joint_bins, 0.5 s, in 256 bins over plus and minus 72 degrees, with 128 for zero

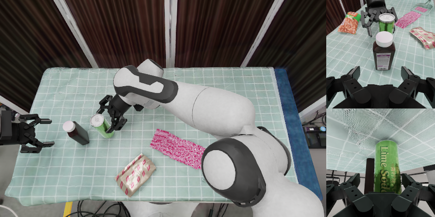R joints 1 62 45 -84 20 122 21, 474 272 83, -54 64 -55, -76 -65 0, 85. L joints 17 10 30 -138 -55 111 103, 395 440 136, 34 -67 -66, -89 -45 -1, 85. Camera 205 -50 869, 41 10 -90, 13 -99 -5

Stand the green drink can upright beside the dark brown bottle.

125 116 126 130 122 119 135 255 128 128 128 128 128 128 128 255
